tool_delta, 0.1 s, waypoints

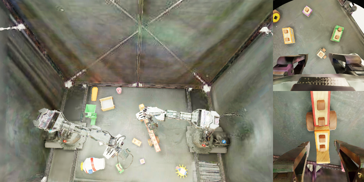R 83 1125 363, -4 98 21, -95 3 -32, 44. L -105 1110 118, 20 97 -15, -60 0 -80, 51. Camera 1244, 1 90 44, 100 -2 0

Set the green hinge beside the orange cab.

R499502495499499499501 L519528519496501513501
